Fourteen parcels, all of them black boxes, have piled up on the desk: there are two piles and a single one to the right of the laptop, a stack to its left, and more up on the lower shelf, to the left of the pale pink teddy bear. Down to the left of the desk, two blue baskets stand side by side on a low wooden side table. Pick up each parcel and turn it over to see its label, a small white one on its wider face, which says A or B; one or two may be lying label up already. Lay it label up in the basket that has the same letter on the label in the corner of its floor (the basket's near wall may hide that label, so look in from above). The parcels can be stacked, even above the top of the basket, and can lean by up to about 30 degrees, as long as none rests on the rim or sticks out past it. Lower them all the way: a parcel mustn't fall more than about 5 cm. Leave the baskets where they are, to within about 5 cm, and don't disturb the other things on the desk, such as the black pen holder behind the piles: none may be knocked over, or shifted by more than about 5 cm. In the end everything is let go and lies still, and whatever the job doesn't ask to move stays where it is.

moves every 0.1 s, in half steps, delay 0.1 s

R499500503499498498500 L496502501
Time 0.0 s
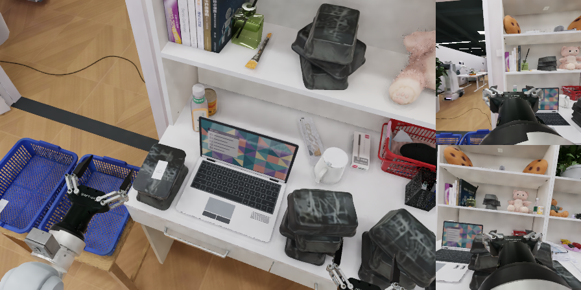C555 R580685310534496594593489466102e530683152 L440667352532501595595503468102e390684195

R496498506497496499500 L495504504501500502500
R486496515492490494500e573488490 L481512513503500509500e446478516
R479488524489484491500e595488494 L470520518504500513500e431472521
R464484537483476487500 L458536525504502520500
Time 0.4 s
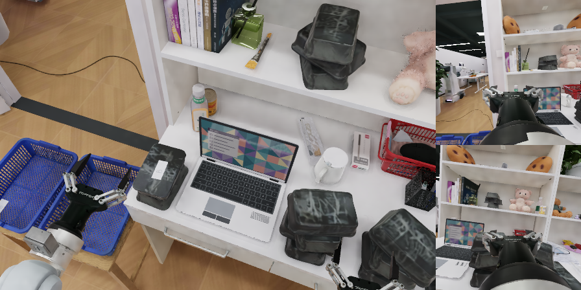C555 R579686312530500595594485470102e536682152 L437668354533501595594507467102e386682196

R463482542482474485500 L449540532505500521500
R464474544484472484500 L444542535504500524500
R464476544482472485500 L446540535506500523500
R465474546482472483500 L442538534508500523500
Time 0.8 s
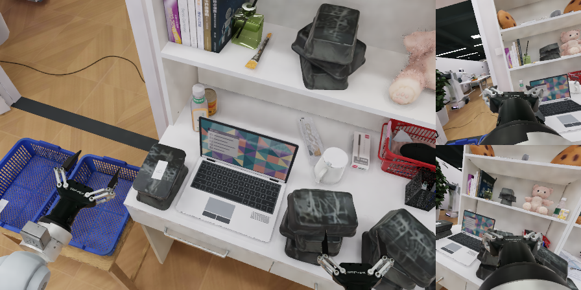C555 R571684320511512599596474492102e555682156 L428675360533502594591523467102e378679201

R463474546482472483500 L444542534505500521500
R465474546482472483500 L442542536506500523500
R462476544482470485500 L446540535506500523500
R466478543482470485500 L444542535506500523500
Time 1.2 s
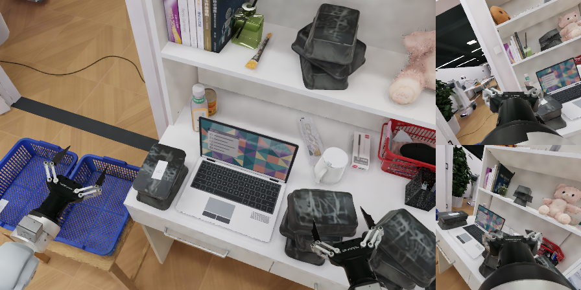C555 R563681328493527596592464517102e576681169 L417683367534503594586540468102e372678206

R470482544480472484500e621448597 L444540534506500523500
R483486537480474484500e617426592 L442540534506500523500
R494490527479474482500 L444540534505500521500
R508498518478474484500 L442540534503500522500
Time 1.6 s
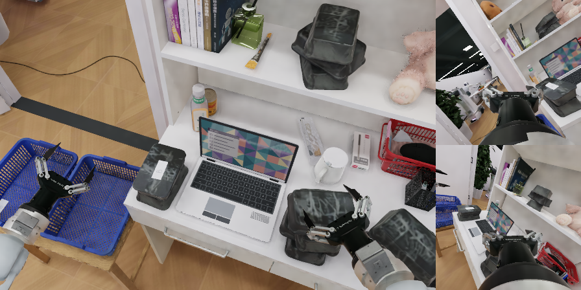C555 R556679336477543587582460542102e598671187 L407691374534504594577556470102e368678212

R518498515478474484500 L441540532501500523500
R526502515476476485500e560412564 L437536527496500525500
R525500513476478485500e546426567 L436532522489500525500
R529500511476478485500 L431528515482498527500
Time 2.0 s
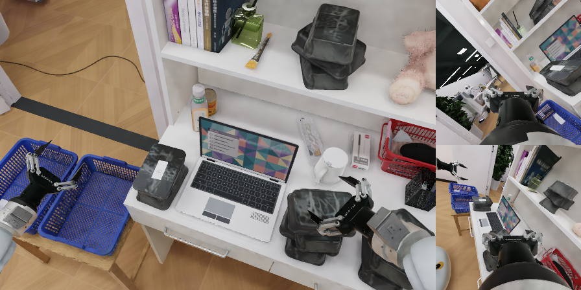C555 R557680337466561572567462564102e611657201 L395698380533511594566568468102e362675218

R523500513477476487500 L429528509476498529500
R523498518478476486500 L431522508476498529500
R520496516479476488500 L432522510475498527500
R518496515477476489500 L433524508475498527500
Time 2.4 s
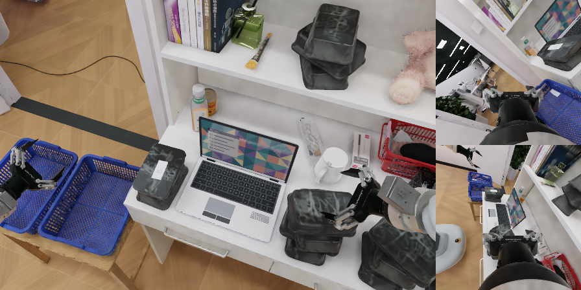C555 R561681338461576552549470582102e614650217 L381704382528533590552574457102e354666223

R518498515477476487500e503454585 L429524509476498529500
R518498515477476489500e502446582 L429524509475498527500
R523500513477476487500 L429522509475498527500
R525508513479480488500 L429524509475498527500
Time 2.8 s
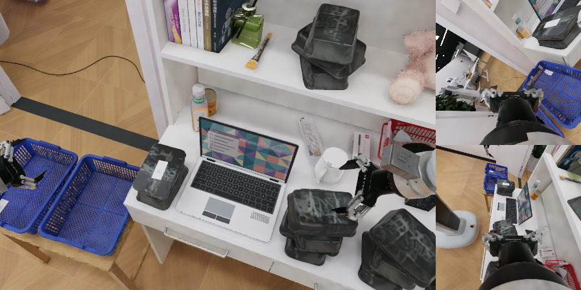C555 R564682339461587529530482594102e615642234 L367710383518554582537573443102e347655232

R526512508482480489500 L429526509475498527500
R543524496484484489500e501416529 L427524510475498527500
R549530494487488492500 L431522508477498527500
R534522495492494494500 L455512504487498517500
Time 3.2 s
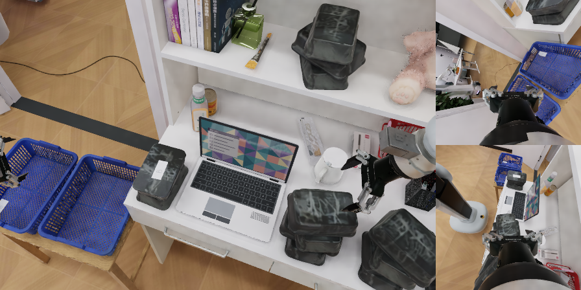C555 R570685339464592513515492599102e614629244 L353715385505571571523568431102e342646242

R526520496494496496500 L465514501487498513500
R525520494495494497500 L462518500485498513500
R527524493495496497500e501474502 L464512506488498515500
R521518495497498497500e501474502 L468514500489498512500
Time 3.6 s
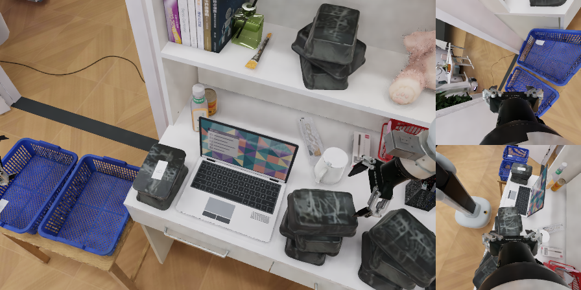C555 R576690338465594507511497599102e614625245 L346717386496577564517564425102e341640250

R514508497 L483508499494500506500
R510506499497498499500 L485506499496500506500
R510508499 L485508499494500506500
R512510498497498499500e499470503 L484508501494498506500
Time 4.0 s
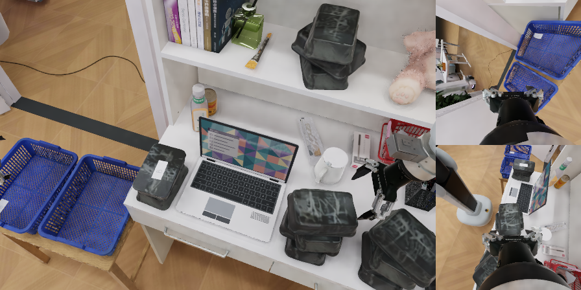C555 R579693337467594505509498600102e614622245 L342719386492579560514561422102e340637253

R511510496e497464503 L484506501494498506500
R516508497499498496500 L485508499493500504500
R510504499 L489506499
R506504500 L491504499497500503500
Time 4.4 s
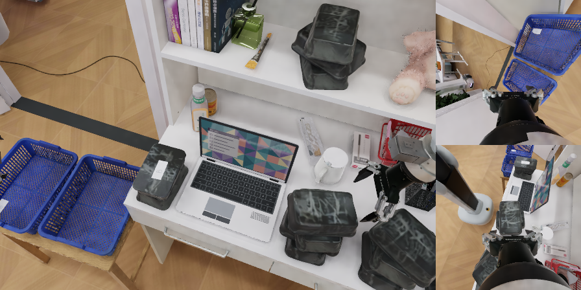C555 R581695336467594503508499600102e613618246 L339720387488581557512558420102e340634257

R506504500500498500500e496474506 L493504498
R504504499e496474506 L496502501
R506500500 L497502499
hold
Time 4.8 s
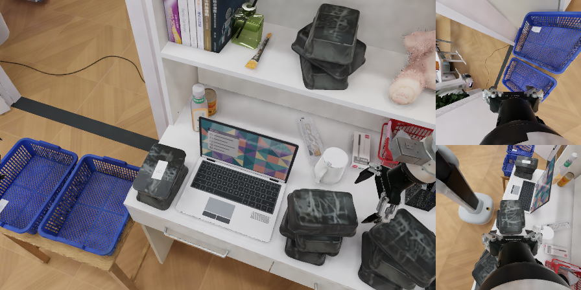C555 R582695336467594503507499600102e613615246 L338721386487582556511557419102e340634257

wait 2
R496500501 L502498499
R494502500 L506496500
R477510501 L519488500504502494480
R463520502497498499500e492482515 L527480497507502489480
R443530500e489482523 L540470495508504485486
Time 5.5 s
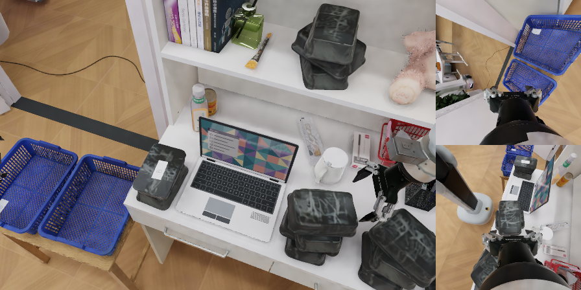C555 R579696337467594503507499600102e613615247 L340719386490581557512558420091e340635256

R439534501 L556458498510506480500
R448528501 L549462501511504482500
R467526496 L544466498509504484500
R480524496 L547464497509506484500
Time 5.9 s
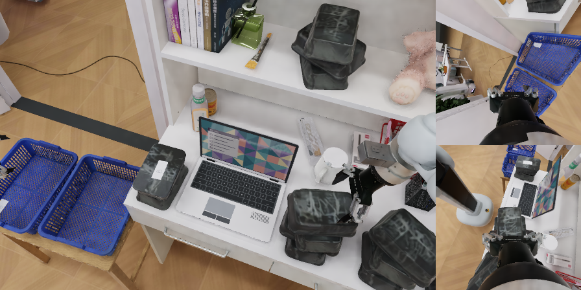C555 R569702338468595503506499600102e611613251 L349712385501578563517561423082e341640249

R486528496e495496510 L550460498511506484500
R490532495e495494510 L550462498511504482500
R496528495 L549462496511504482500
R495524497 L549462496511506484500
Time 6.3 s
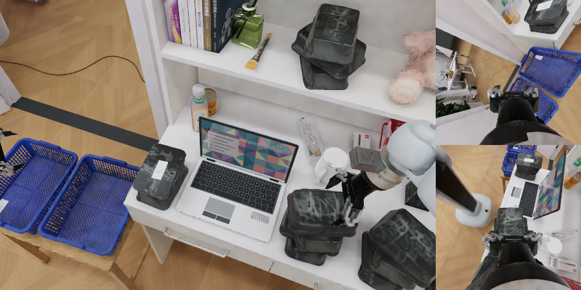C555 R567707338468595502506500600102e610613253 L359705385513572568522564427082e342645244

R494518496498498501460 L549462496511506482500
R498514494498498501460 L550460498511506482500
R499504498500500500460 L547460497511504484500
R499500496500500500460 L549462496511504484500
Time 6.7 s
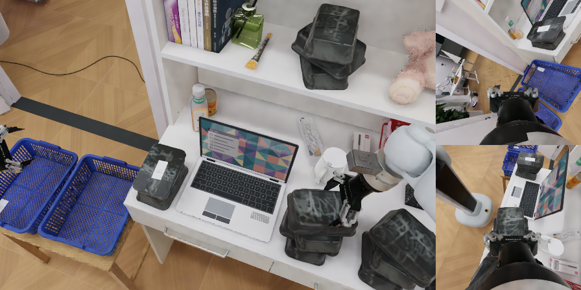C555 R566709338468595502505500600097e610614253 L369698384524565572528567431082e343649240

R497482497500500500460 L550462498511506482500
R494464500e498474494 L548460499511506482500
R475450508507502508490e502474487 L544462498511504484500
R460450511513502513490 L546464499511504482500
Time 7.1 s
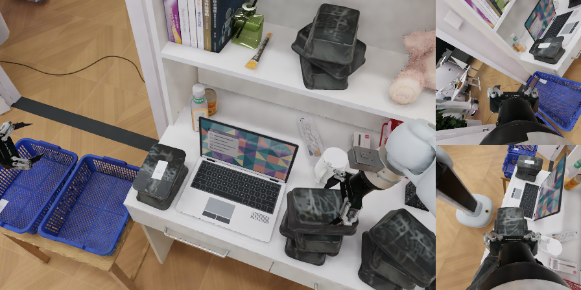C555 R564705339466594503506499600097e610612252 L379690383535556576534567435082e345654237

R448458509513502515490 L540476501508504485500
R441460511513502515490 L530488503504504488500
R441464511513502515490 L527492504504504488500
R441462511515502514490 L522496508504504488500
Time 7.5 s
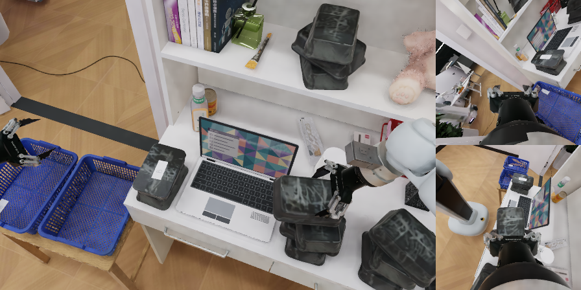C555 R554696341457590512508490599097e612611249 L387685384543547577539567437082e347657236

R440462510515502514490 L517502507502504487500
R437462506513502515490 L515504508502504487500
R456476502508502510490e507520489 L511502507502502493500
R457474504509500509490e507522489 L513502506502502493500
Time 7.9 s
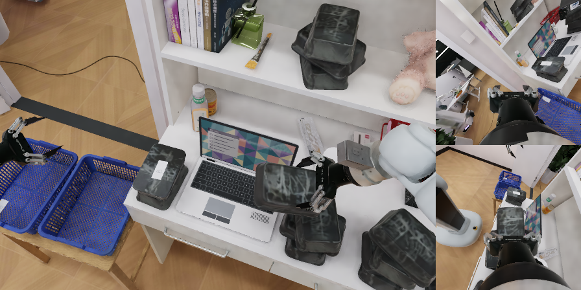C555 R542688344449583522511481597097e613612246 L391685385549542577543565437082e347658237

R446468510513502515490 L518500509503504489500
R437462508514502516490 L518502509502504487500
R458476501509500509490 L511502507502502493500
R459474503509500509490 L513500506502502493500
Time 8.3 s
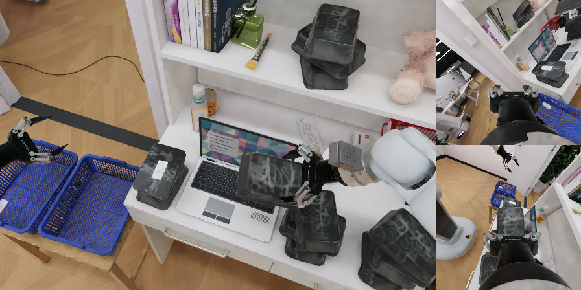C555 R532682347443576530514473595097e614615244 L394685387554537576546562437082e348660239

R448466509513502513490 L518498509503504489500
R437462508513502515490 L518502509503504489500
R456476502508500510490 L511502507502502493500
R457476504509500509490e501522502 L513500506501502491500
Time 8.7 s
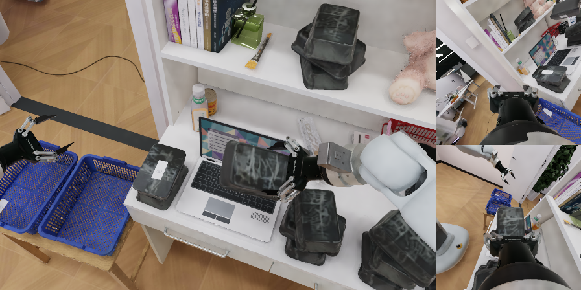C555 R522675349437568537518466592097e614617244 L397685388558532575549560437082e348661240

R446466510513502513490e501526502 L518498509503502489500
R437462506513500515490 L518502509503504489500
R456476502509500509490 L513502506502502493500
R453480503510500511490 L513504508501502491500
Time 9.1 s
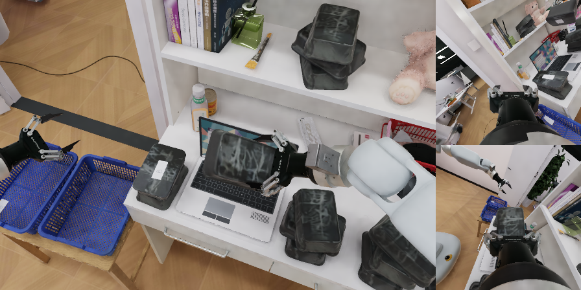C555 R512669351432559544523460589097e614620245 L401685389561527574552558437082e349663242

R440474510512502517490 L522500509504504486500
R439478506509500516490 L518504509503504489500
R437486508509502516490 L520504510504504486500
R432486516513504519490 L525500513504506482500
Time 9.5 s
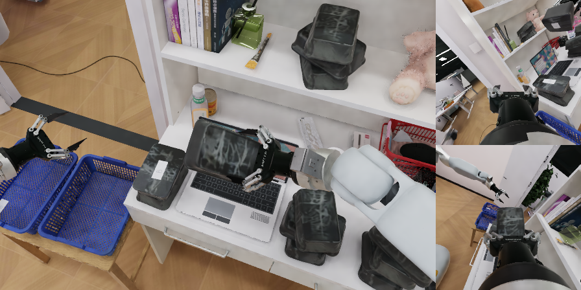C555 R502664354428548550529455585097e613624247 L405685391566520573554555436082e350665245

R453496503506500513490e491538516 L515506508501502489500
R453498505507502515490e489544516 L516506509501502489500
R441492520513506519490 L527500512504506482500
R424498513511502521490 L530506513504506480500
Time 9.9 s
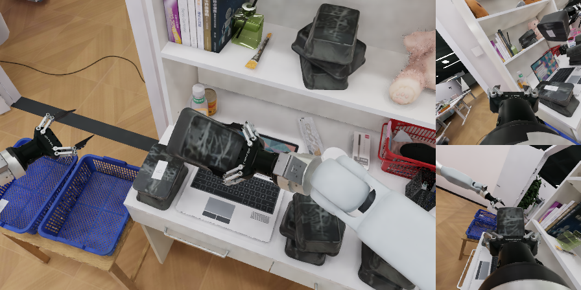C555 R491662358425535556538453580097e611631252 L410684393570510571558551436082e352668249

R427494514511504521490 L528508514503506482500
R434496516511504521490 L527504512503506482500
R441496513510504518490e469558527 L523502511503504484500
R458500512506504513490e475548519 L518504509503504489500
